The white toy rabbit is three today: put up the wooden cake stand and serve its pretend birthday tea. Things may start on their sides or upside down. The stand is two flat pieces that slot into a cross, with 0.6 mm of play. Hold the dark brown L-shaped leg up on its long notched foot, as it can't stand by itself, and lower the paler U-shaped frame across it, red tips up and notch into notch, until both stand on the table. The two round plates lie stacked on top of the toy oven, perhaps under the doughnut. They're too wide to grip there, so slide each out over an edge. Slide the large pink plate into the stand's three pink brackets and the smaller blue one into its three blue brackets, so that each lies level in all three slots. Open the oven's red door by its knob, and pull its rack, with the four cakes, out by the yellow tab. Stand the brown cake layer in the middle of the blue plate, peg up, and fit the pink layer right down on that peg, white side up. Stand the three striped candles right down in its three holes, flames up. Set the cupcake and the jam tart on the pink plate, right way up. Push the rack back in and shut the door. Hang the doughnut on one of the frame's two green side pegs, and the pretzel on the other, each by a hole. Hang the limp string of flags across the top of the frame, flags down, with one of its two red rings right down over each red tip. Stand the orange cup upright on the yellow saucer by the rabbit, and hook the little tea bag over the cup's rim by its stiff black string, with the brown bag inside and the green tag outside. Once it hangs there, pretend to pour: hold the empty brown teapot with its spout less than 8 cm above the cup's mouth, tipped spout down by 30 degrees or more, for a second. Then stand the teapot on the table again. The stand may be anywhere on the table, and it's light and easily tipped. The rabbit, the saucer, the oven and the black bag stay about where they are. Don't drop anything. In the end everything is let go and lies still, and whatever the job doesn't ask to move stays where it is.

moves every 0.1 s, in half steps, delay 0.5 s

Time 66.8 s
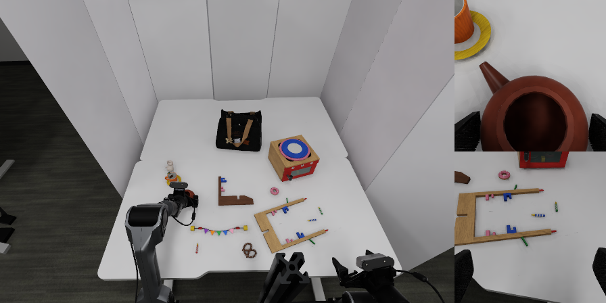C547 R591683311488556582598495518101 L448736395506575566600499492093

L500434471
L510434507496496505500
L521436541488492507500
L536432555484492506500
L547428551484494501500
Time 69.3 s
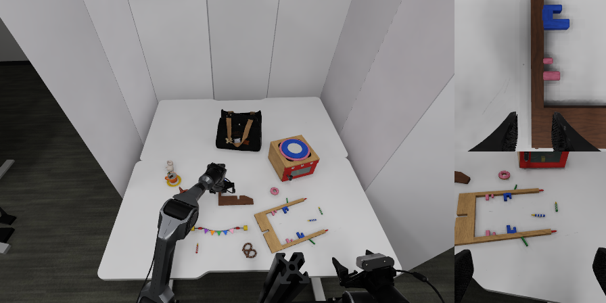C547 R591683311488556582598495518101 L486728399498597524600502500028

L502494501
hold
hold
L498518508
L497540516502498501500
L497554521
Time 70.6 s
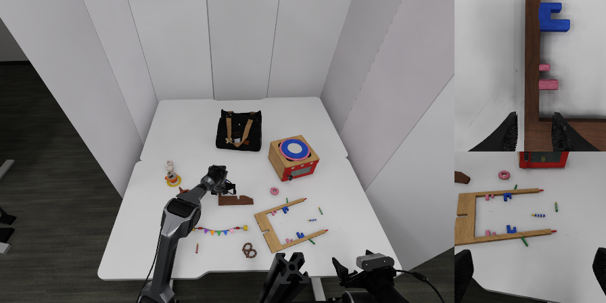C547 R591683311488556582598495518101 L488735401499597524600500502028

L494506508
L494506508
L494506508
L496504505
hold
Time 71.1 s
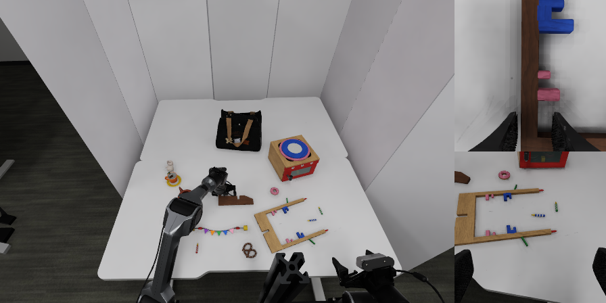C547 R591683311488556582598495518101 L488739402500597524600500502028

hold
hold
hold
L500500500500500500479
L500502500500500500479
L502474496500500500491
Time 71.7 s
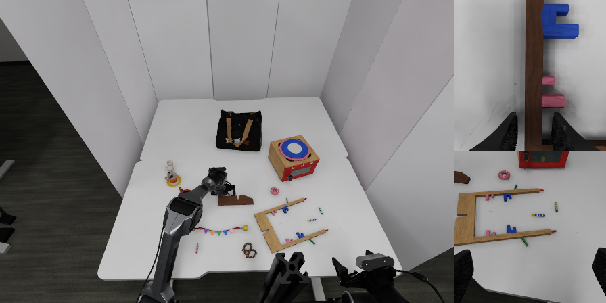C547 R591683311488556582598495518101 L487740403499597525600500502028

L505448494499500497494
L506446483496488498494
L509446476497478496493
L515466458494456495490
L521486441492438494490
L519500427490426498490
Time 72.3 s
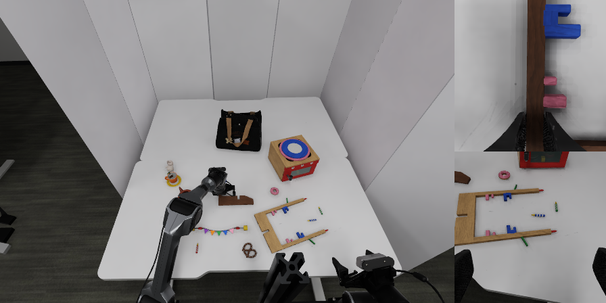C547 R591683311488556582598495518101 L487739403499597525600501502014

L514504423492422498490
L508502422495420502490
L505498425498418504490
L502496430502424505490
L500494434504428506490
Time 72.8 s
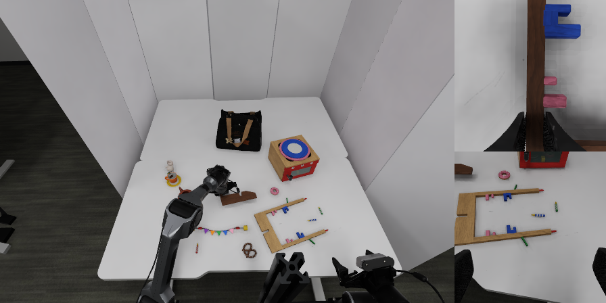C547 R591683311488556582598495518101 L489734398495597522596499528014

L497502450504446506490
L496512463503462504490
L495520478503480504490
L495526487501490503490
L499518493
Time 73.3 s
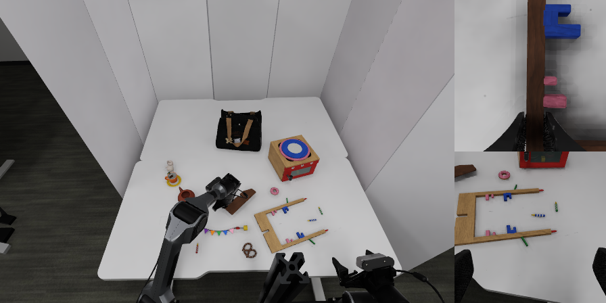C547 R591683311488556582598495518101 L491736385484598515570500571014

L499512493
L497506492
L498504490
L498504490
L497504492
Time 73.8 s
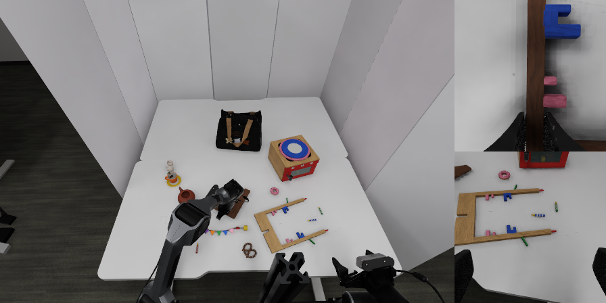C547 R591683311488556582598495518101 L490739379478597513549500587014

L497502492
L498502495
L498502495
L498500495
L498502495
L498502495
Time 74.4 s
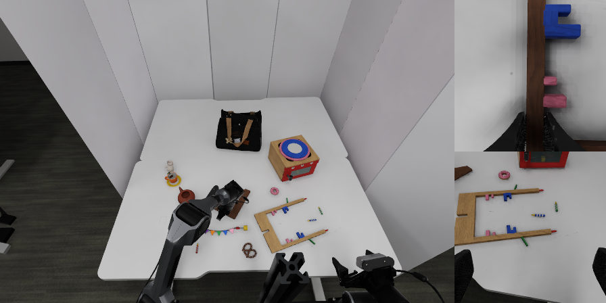C547 R591683311488556582598495518101 L491740379478597513549499587014

R498498510491506509493 L500502496497500501514
R498498519483510521493 L499502497497502501511
R493498534471520533485 L499502497499502502507
R489496546464526543488
R489500552462532542485 L505480498
R486504553463532540490 L512458499
R487510551467532533486 L515440496499500497500
R483512550468532531490 L519428498
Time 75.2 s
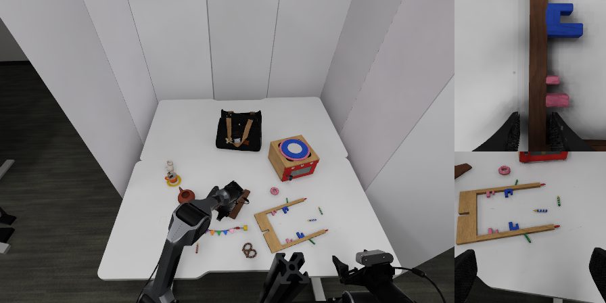C547 R591684312487561578599502515091 L490740378477597513549500587024

R476522555463540531483 L512442499495498487500
R474530561458546529487 L501462498487496481500
R472544564456552523482 L496478500476496467500
R470552563455552521487 L490484502470496455500
R465564561456554514481 L495478511475496446500
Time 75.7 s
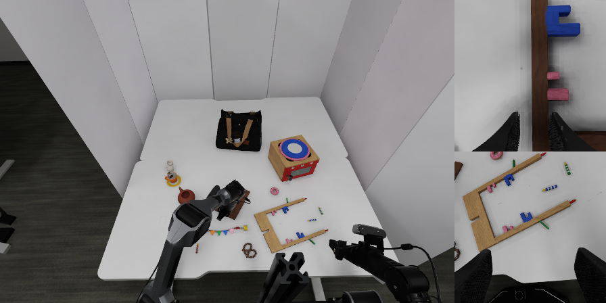C547 R588687322484577562595528490067 L491736376475596511550503587024

R462572557455554512486 L503472517479498441500
R457586548457556506493 L508466521489498448500
R458594542458558500500 L511466523496500456500
R459600531461558495500 L511472519502500472500
R462600524465556490500 L508476515505500485500
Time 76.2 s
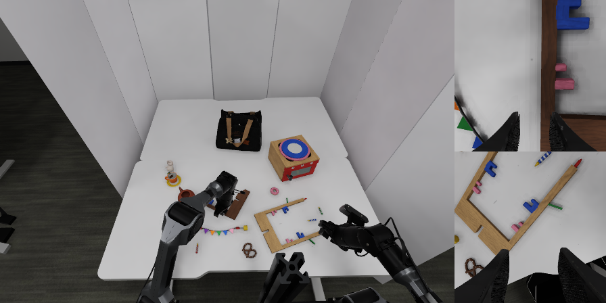C547 R582696333485591538579535449037 L490732375492600496549508587024

R471584515472544489500 L507480512506498492500
R479568508480536491500 L505482513504498495500
R488538506490520493500 L503482512504498495500
R496516505495510496500 L503484512504498495500
R500504504 L503488508
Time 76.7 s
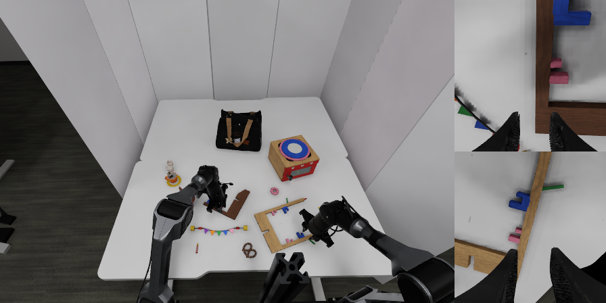C547 R573716342494599510550512414027 L490730376520597486549503587024

L501490507
L500494504
L501496503
hold
hold
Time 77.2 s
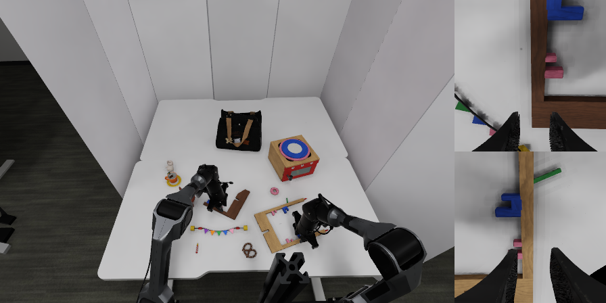C547 R570726343499600499532499405027 L491728377522597487549501587024

hold
hold
R502522501 L503522499
R504546502 L506544496
R504560500 L505560498
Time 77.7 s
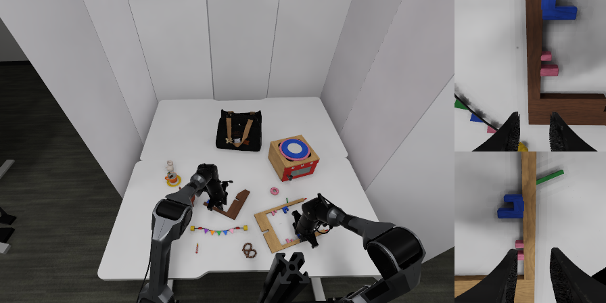C547 R570727343500600499533499406027 L491727378523597488549500587024

R505564498 L502572496
R505556498 L500568496
R505548498 L500560496
R506530496 L500542496
R507516494 L501528494
R509506495 L501520494
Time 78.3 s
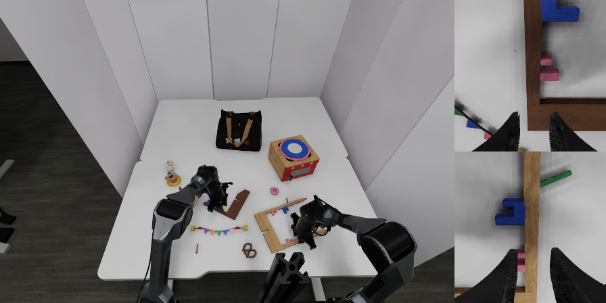C547 R570733344500600499533499406027 L491731378523597489549499587024

R510504494 L499520493
R508504493 L499520493
R507504494 L499518493
R504502497 L501516494
L502510496
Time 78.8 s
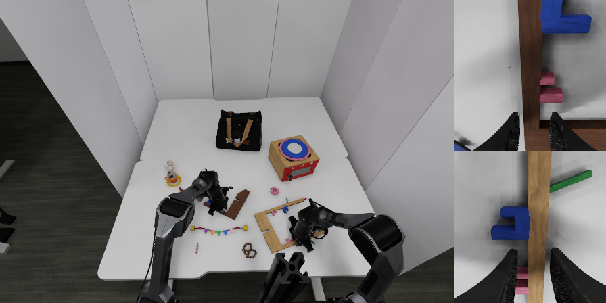C547 R569740344500600500533500406027 L491738378523597489548498587024

L501504498
hold
hold
hold
hold
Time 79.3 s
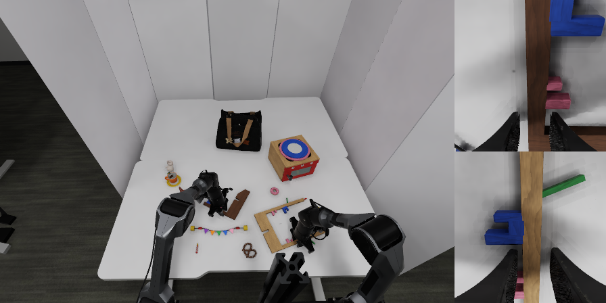C547 R570740344500600499533499405027 L491739377523597488548500588024

R501500498500500500479 L500500500500498500482
R499500497500500500479 L500500500500498500482
R499500497498500499492 L499500502500498500493
R499500497500500500493 L499500502500500500494
R498500499500500500493 L500500500500500500494
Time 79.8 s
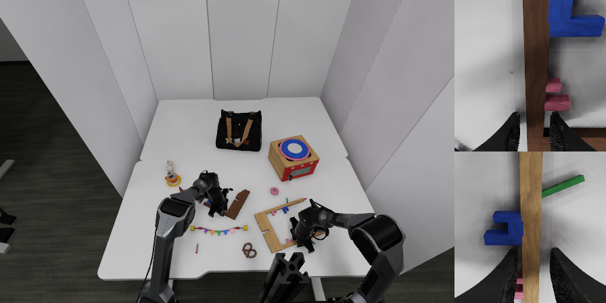C547 R570740343500600499533499405027 L491740377523597488548499588024

R498500499500500500493
R497472501 L499472502
R496446503502498501490 L499444502
R486432516511486505490 L499418502508498497490
R473430534522476510490 L497398505517498492490
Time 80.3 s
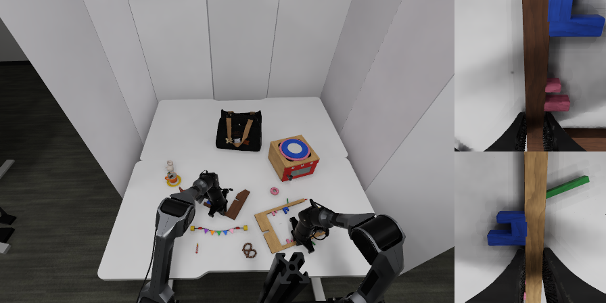C547 R570741343500600499533499405014 L491740377523597488548499588014

R458436551537460515490 L487408523526502497490
R448440559547448518490 L477430531529504500490
R438434566556442518490 L449460571543506512490
R435430567559440515490 L425476606556510522490
R435422562562442514490 L412488631563510530490
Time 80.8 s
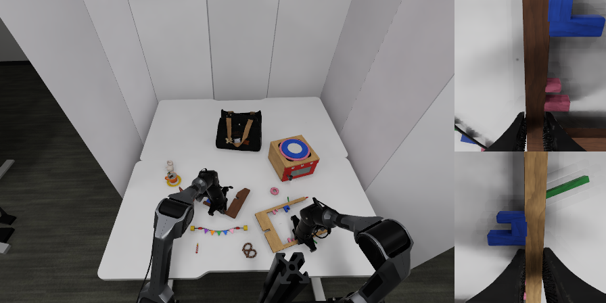C547 R570735344500600500535501407014 L492734377524597489548498588014

R437414559564442510490 L407492635562512533490
R438408552565446508490 L416488631558514532490
R437404550564450506490 L423486625555518533490
R426402563566452505490 L429472632559524534490
R416398575572452503490 L430458639564530537490
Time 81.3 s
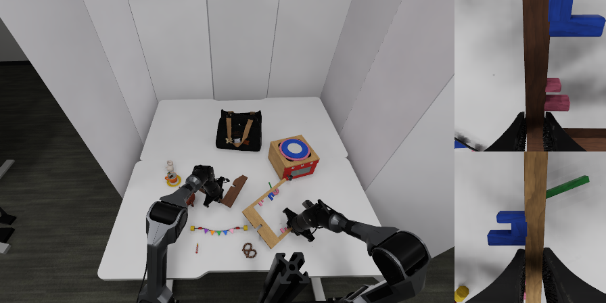C547 R561724353485595527564530429014 L485724388520597512551479583014

R402398595574454502490 L441448640566536538490
R391398610574456502490 L451440636566540538490
R397416602562464505490 L471434628570542531490
R425436575549480503490 L486444586549530519490
R432442574547486502490 L496442584549532512490
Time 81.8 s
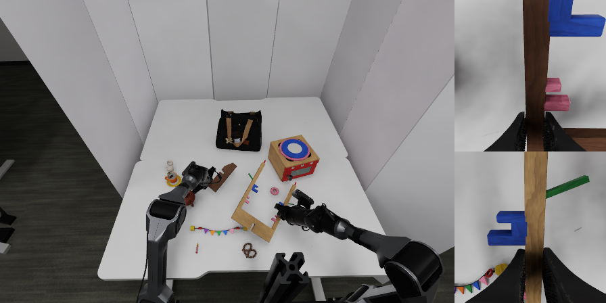C547 R550711363468579553582551473014 L470725412503589546567464565014

R421440598558488499490 L502434585555534506490
R404432623573486495490 L508424590567540503490
R405432627582490490490 L515426571565548508490
R413436623586496485490 L523432550562554518490
R430446606583504484490 L537448524554560526490
